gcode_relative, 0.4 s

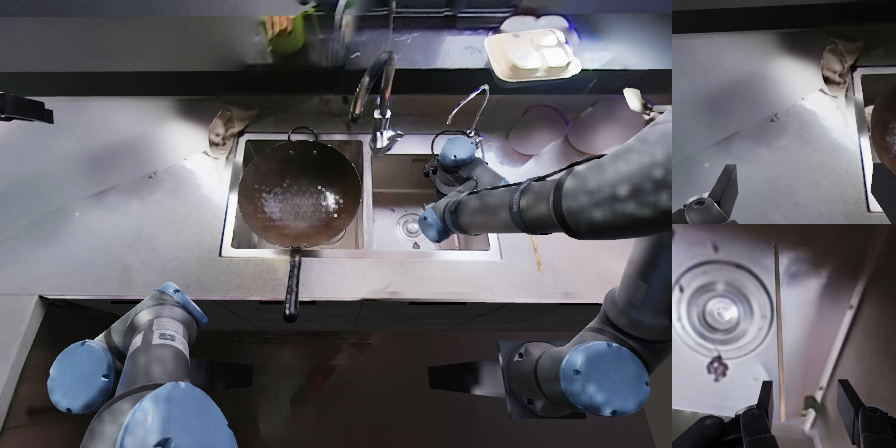R 451 -316 122, -7 -16 -98, 29 -95 14, 45. L 375 503 656, 51 2 -86, -2 -100 -3, 87. Camera 1 3 1085, 40 1 -92, 0 -100 -1

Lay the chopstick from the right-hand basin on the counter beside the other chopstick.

T1 G91 G1 X-16.5 Y0.4 Z-58.6 A-0.4 B2.3 C-0.2 S45.5
